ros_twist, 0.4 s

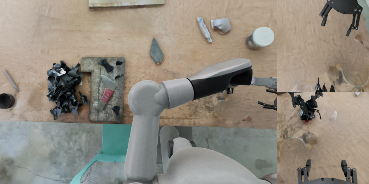R 299 -402 134, 39 58 -71, 82 -57 -3, 69. L 360 -230 134, -6 -45 -89, -99 14 -1, 25. Camera 301 192 855, 4 8 -100, -1 -100 -8

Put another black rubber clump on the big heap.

right_twist: {linear: {x: 0.000, y: 0.000, z: 0.000}, angular: {x: 0.00, y: 0.00, z: 0.00}}
right_gripper: {position: 0.069}
left_twist: {linear: {x: 0.062, y: 0.044, z: 0.004}, angular: {x: -0.02, y: 0.01, z: 0.17}}
left_gripper: {position: 0.018}
